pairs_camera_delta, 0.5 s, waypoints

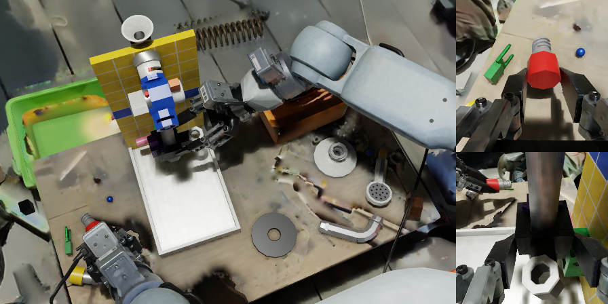R -92 -22 950, -82 45 36, -32 -87 37, 50. L -233 144 947, -49 -29 82, 77 -59 25, 30. Camera 984, 0 -38 -92

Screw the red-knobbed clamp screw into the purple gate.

R: position x=+0 y=+0 z=+0 grip=-42 | L: position x=+25 y=-39 z=+17 rotation rx=+4.2 ry=+18.7 rz=+25.5 grip=-30
